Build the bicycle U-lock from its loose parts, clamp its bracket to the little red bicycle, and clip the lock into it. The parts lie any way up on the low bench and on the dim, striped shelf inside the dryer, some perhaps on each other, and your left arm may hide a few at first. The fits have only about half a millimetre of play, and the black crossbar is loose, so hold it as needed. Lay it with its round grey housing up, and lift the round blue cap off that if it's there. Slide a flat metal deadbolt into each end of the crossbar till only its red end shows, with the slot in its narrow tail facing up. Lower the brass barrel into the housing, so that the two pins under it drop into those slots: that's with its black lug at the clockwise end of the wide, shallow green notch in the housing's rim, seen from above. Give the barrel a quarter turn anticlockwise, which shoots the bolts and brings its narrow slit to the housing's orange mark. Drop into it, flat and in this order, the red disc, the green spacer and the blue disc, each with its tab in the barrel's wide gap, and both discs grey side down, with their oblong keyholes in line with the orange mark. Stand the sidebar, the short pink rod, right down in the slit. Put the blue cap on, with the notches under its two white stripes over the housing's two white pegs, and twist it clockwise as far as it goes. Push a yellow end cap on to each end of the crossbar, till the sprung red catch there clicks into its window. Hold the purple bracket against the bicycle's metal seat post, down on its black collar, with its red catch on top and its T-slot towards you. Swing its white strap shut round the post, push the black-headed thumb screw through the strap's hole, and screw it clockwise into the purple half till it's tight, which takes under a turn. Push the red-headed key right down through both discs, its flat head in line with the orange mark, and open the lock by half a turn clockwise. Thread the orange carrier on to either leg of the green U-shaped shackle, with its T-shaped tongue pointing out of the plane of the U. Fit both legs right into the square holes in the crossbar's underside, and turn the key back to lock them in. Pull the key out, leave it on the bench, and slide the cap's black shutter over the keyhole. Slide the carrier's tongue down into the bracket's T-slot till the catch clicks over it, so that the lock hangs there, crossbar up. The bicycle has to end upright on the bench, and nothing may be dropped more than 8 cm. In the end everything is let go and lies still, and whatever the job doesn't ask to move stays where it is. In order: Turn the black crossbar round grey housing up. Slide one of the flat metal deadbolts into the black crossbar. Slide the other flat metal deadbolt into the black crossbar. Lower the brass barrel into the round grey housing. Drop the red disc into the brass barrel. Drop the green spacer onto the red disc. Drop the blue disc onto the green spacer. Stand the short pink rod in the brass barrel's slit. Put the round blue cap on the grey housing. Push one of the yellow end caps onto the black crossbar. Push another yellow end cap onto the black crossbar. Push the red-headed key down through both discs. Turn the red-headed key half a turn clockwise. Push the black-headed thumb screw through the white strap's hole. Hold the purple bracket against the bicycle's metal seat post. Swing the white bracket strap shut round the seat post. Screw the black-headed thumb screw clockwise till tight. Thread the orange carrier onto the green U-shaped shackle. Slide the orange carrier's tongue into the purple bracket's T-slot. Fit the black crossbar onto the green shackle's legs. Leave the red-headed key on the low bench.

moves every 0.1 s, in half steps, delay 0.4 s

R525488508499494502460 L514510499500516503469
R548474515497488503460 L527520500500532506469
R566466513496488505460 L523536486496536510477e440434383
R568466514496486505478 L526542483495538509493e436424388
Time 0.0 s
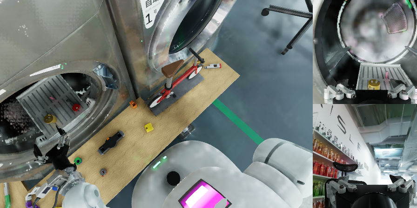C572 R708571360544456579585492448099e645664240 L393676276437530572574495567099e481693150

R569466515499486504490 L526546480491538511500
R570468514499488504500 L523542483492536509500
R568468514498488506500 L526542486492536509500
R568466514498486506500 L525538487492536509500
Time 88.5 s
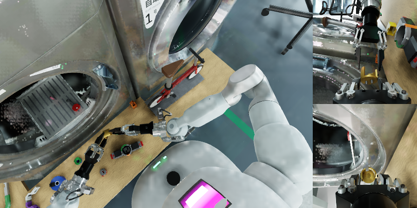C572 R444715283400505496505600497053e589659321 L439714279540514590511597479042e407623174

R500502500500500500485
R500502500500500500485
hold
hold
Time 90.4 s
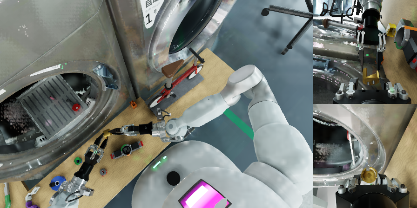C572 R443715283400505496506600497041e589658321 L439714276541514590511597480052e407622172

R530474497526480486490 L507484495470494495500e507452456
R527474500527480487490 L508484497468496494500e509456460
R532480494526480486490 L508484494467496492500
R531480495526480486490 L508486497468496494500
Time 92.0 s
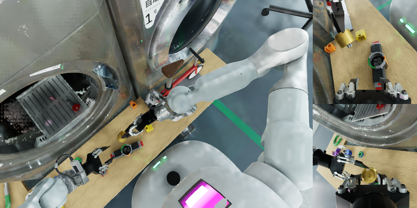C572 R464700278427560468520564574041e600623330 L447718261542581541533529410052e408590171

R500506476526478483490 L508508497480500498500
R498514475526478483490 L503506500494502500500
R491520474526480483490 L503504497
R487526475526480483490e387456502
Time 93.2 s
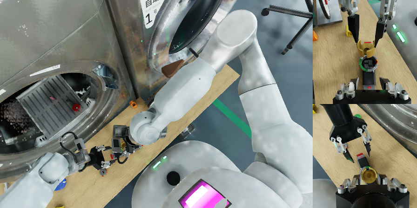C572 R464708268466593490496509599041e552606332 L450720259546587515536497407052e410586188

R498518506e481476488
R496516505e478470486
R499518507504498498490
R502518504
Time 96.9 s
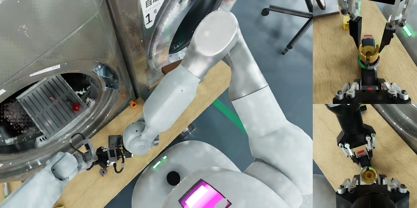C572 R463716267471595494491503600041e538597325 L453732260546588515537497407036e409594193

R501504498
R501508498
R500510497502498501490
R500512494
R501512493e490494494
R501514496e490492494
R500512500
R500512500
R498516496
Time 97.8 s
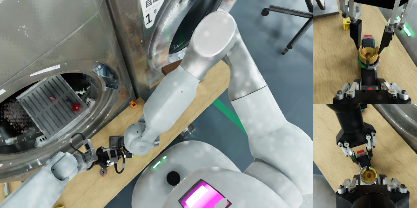C572 R463718267470595495491503600041e538598325 L453731260546588515537497407036e409594193

R500518497
R501516498
R501516498
R501518498
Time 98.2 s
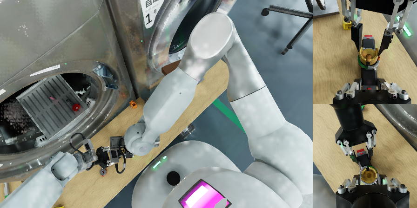C572 R463720266470595495491503600041e536598325 L453731260546588515537497407036e409594193

R501518498
R503512497
R504510498
R504510498
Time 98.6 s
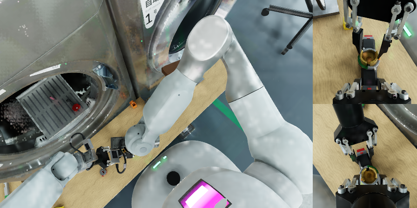C572 R463723266470595495491503600041e535599325 L453731260546588515537497407036e409594193

R504510498
R504510498
R504510498
R504510498
R504510498
R504510498
R504510498
R504510498
R504510498
R504510498
R504500498
R504490498
R503480500
R498472499 L497502500
R496470499 L494504500
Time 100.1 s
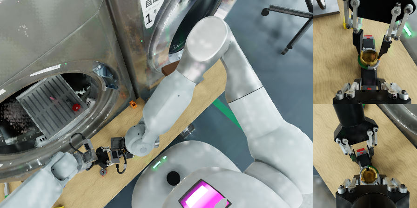C572 R463724266470595495490503599041e535600324 L452732260546588515537497407036e409594193

R496472499 L494504500
R500484497 L496502499
R501494496 L496502499
R501498496
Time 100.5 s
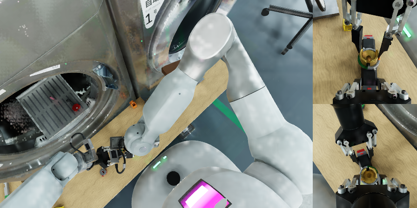C572 R464720266471595495491503600041e536597324 L453731260546587515536497407036e409594193

hold
hold
hold
hold
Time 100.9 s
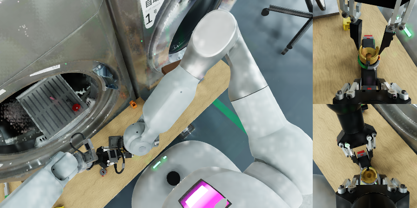C572 R463717266470595495491503600041e537595324 L453731260546587515536497407036e409594193

hold
R503504500497492503490
R503506500499486504490
R507514504499494502490
R506514500
R504514501e490490494
R502514501e487488491
R502518501
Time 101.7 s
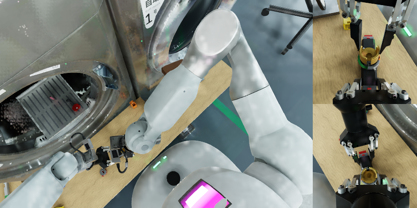C572 R463717266468595493485503599041e539596325 L453731260546588515537497407036e409594193

R499520502
R499518502
R503518500
R503518500
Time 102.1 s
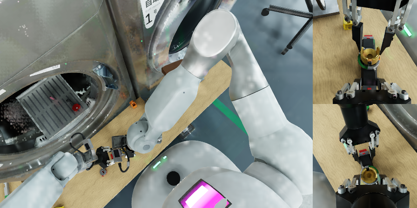C572 R464720266468594492485504599041e538595325 L453731260546588515537497407036e409594193

R503518500
R500514500
R500508500
R503504500
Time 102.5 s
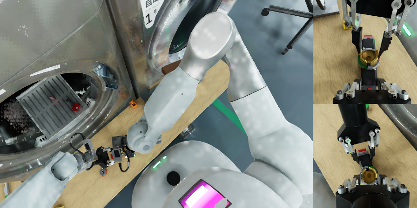C572 R463722266468594492485503599041e536596324 L453732260546588515537497407036e409594193

R503504500
R502504501
R502504501
R503504500
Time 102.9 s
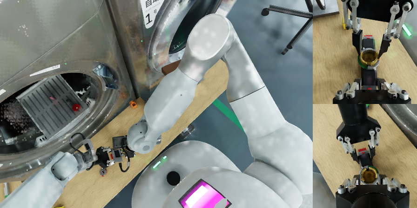C572 R463724266468594492485503599041e536597324 L453732260546588515537497407036e409594193

R503504500
R502504501
R502504501
R503504500
R503504500
R502504501
R501506498500484500490
R501506498500468500490
R500502500500466500490
R500502500500466500490
R501502498500466500490e488468487
R501502498498466499490e482464481
R501502498501464498490
R501502498500466500490
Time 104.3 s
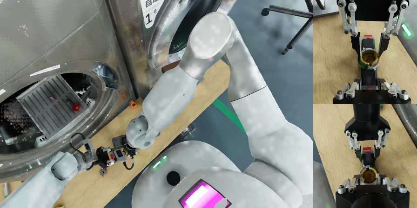C572 R463725266470594486463502593041e536596324 L453732260546588515537497407036e409594193

R500502497500466500490
R500502497500466500490
R500502497500464500490
R503502497500464500490
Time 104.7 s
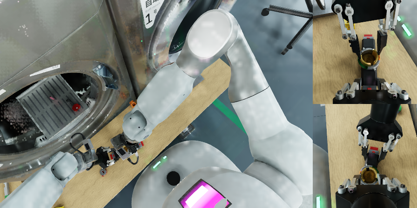C572 R463725266475594479440502580041e534590322 L453732260546588515537497407036e409594193

R501502496500464500490
R501502496500464500490e493514502
R503502497500464500490e499524510
R501502496498468499490
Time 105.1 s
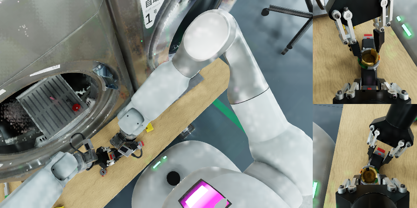C572 R462725266481594473421502561041e532587319 L453732260546588515537497407036e409594193

R501502496498466499490
R501502496500464500490e495526506
R503502497500464500490e501536511
R501502496498466499490
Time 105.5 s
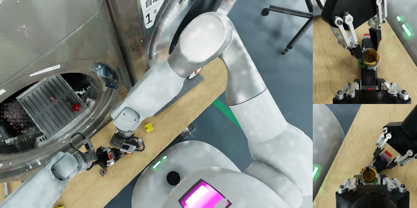C572 R462724266489595469407501538041e530588319 L453732260546588515537497407036e409594193

R503502497498466499490
R503502497500464500490e493532505
R504502495500464500490e499542510
R502502494498468499490
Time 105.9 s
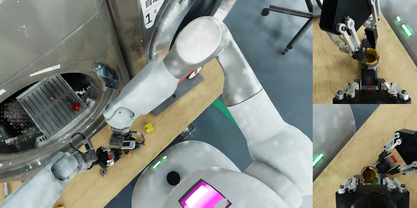C572 R462724266496595468401501515041e529591319 L453732260546588515537497407036e409594193

R502502494498482499490
R502502494498494499490e499512502
R504502495e503512505
R504502495
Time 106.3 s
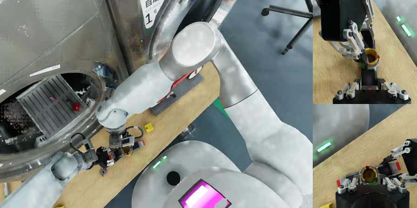C572 R462724266505595469401501485041e527596319 L453731260546588515537497407036e409594193

R504502495
R504502495
R504502495
R504502495
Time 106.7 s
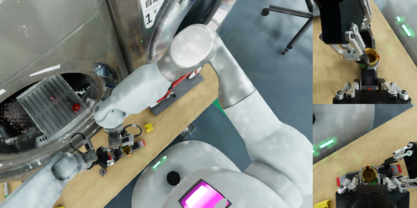C572 R462725266508595469402501480041e526598319 L453731260546588515537497407036e409594193

R504502495
R504502495
R504502495
R504502495
R504502495
R501504496501504498490
R500504497504508498490
R500504497e506518508
R501504498e506518508
R501504498
R501504498
R501504498
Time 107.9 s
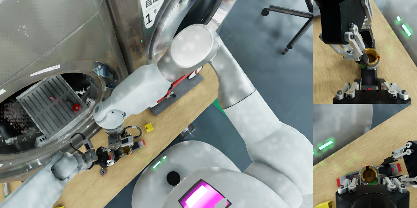C572 R462725266507595470401502483041e526598319 L453731260546588515536497407036e409594193

R501504498
R501504498
R501504498
R501504498
R501504498
R501504498
R501504498
R501504498
R501504498500500500514 L500500500500500500514
R501504498498500499512 L500500500500500500514
R501502498500500500509 L501500498500500500512
R496496505 L502504494
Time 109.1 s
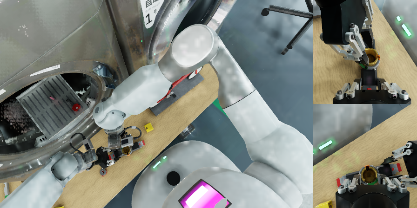C572 R462725266507595470401502484041e527600320 L453732260546588515536497407036e409594193

R497496503 L502504494
L502504494
L502504494
L501502496
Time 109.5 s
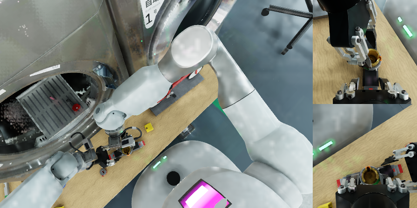C572 R462725265508595470401503484052e527600320 L453731261546588516537497407049e409594193

R498472509 L488478492
R498444514 L474452488
R510438495492510509500e566494537 L462448485501506511500
R528450471485518517500e597512553 L461458481500512524500
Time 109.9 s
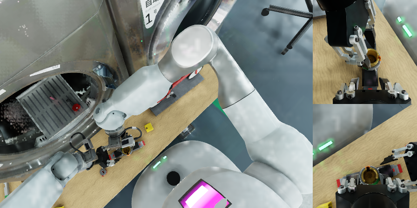C572 R462725266507595470401502483052e527600320 L453731260546587515537497407049e409593193

R544460459482524521500 L470472476496516529500
R545462457482524521500 L476482479496520531500
R555470471482524521500 L479488476496522531500e515462510
R554476487480526523500 L483488474496522531500e515466513
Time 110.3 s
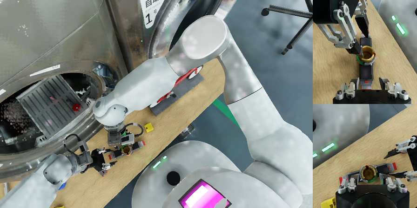C572 R463716266502595468401498488052e535597324 L448725256542590512534497406049e409588189

R562486509482526521500e657542521 L484490473496520531500
R562490523482526521500e666546508 L484492473494520532500
R555492535480528523500 L483492471494520532500
R554498545482528521500 L483492471494522532500
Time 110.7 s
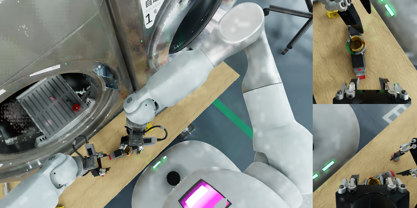C572 R470708260479588458402480507052e559600332 L443723250521598505521500402049e412579190

R543504551481528518500 L484492467494522532500
R529504555480530520500 L484494470494522532500
R511508557482530521500e591536463 L493496481494514519500
R500512561483530520500e566534470 L502498494496506505500
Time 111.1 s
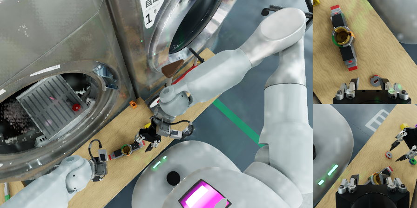C572 R480706265457577453410466528052e590608333 L439722243499600500508500400049e416573196

R479508564486528522500
R469510563486528522500
R465514555486524519500 Le514488518
R467514543487520515500 Le517484520
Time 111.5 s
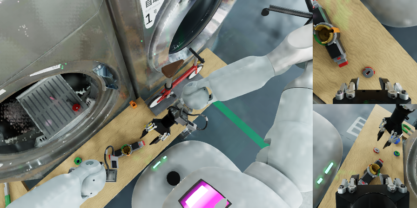C572 R484707275436562454424459549052e611614326 L436722239482598497498497400049e420570203

R471512533489514512500 L496498505
R485508517495508506500e494522500
R487506515496506505500e498520499
R483500517496508507500
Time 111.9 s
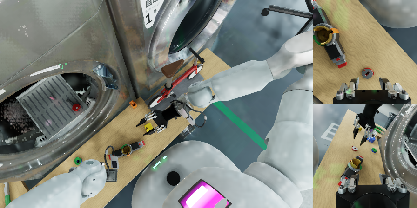C572 R479708286421547461440454565052e614619325 L437722238483598497498496400049e421569204

R483504520495508506500 Le517486517
R488504511495506506500 Le518484519
R488504514496506505500 L497498500
R489506509496504505500
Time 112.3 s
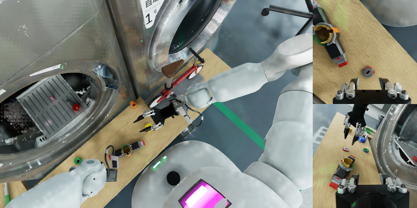C572 R474709291415539465449454573052e612623325 L436722239482598497497496400049e422568206

R488504511496506505500
R489506509497506503500
R493502502 Le511490512
Le509492511
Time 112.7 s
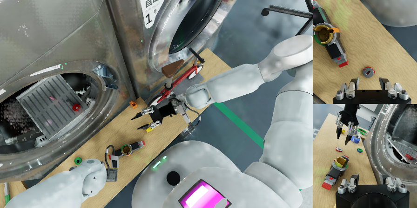C572 R472709294412535468454454576052e611626326 L436722239482598497497496400049e424567208

hold
hold
hold
hold
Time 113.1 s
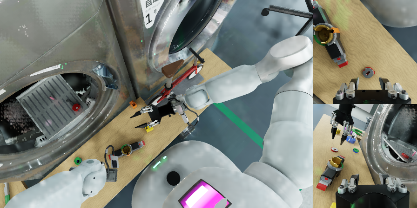C572 R470710296410533470457454578052e609627326 L437722239482598497498496400049e424566209

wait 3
L498512499
L498526499
L497534497
L498534496
L498522496
L498520496
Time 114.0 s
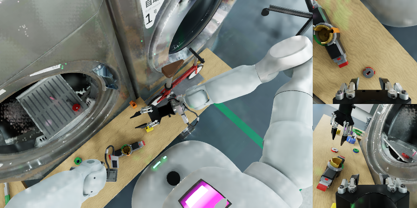C572 R470710295410532470457454578052e609627326 L436722239482598497497496400049e425566210

L496520499
L496520499
L497518500e502512515
L497518500e504510517
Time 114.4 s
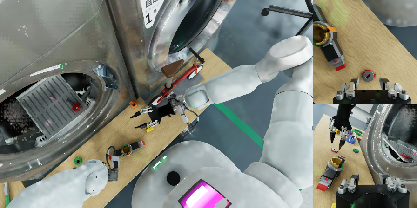C572 R470710295410532470457454578052e609627326 L436728239482598497497496400049e423571213

L498516499
L500514497
L498508499500500500471
L498504499500500500471
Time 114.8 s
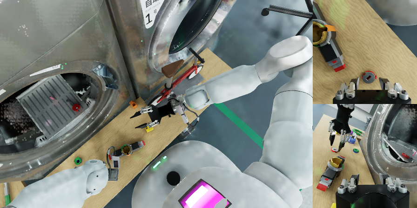C572 R470710295410532470457454578052e609627326 L436731239482598497497497400049e423573215

L497502500500500500480
L497502500500500500486
L497502500500500500486
L497502500502500501486
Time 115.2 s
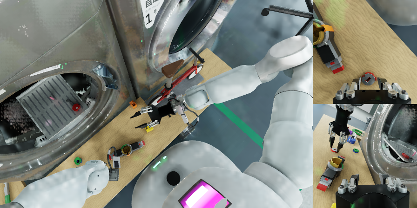C572 R470710295410532470457454578052e609627326 L436733239482598497497496400039e423575216

hold
hold
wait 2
R492508491500500500493 L499476502
R485516481500500500493 L500452503501502498490
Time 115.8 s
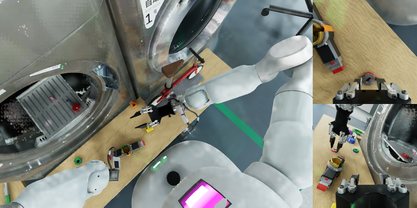C572 R470710295410532470457454578052e609627326 L436733239482598497497497400036e423575216

R481520476500498500495 L507446522514508493490
R481520476 L510450540528514490490
R489514488 L515460540532516485490
R497506495 L515466540530514484490
L515468540529514485490
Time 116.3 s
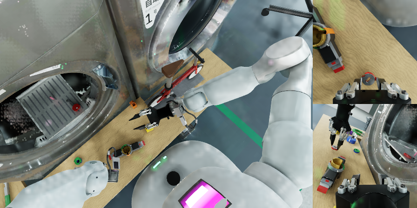C572 R468712293410532470458455579046e607629327 L437728239483599499494498400036e423571213

L515470540529514485490
L517472539530514484490
L515474540530514484490
L513478540529514485490
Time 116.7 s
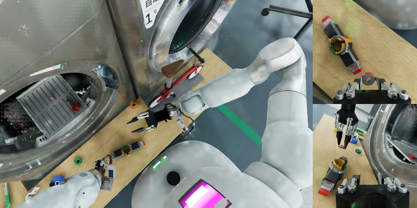C572 R466714290410532470457455578046e604631328 L441721247495598521482520404036e422565200

L513480540529514485490
L514486539530514484490e471544448
L515492537530514484490e469554454
L517496539529514483490
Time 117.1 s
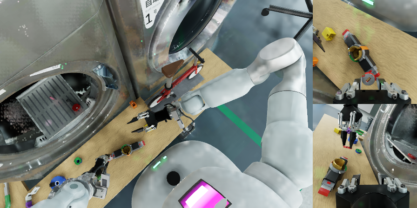C572 R466714290410532470457455578046e604631328 L445716255510591541473542413036e419566190

L518500537526516483490
L518508537527516484490
L518512537527514484490
L522520533524514484490
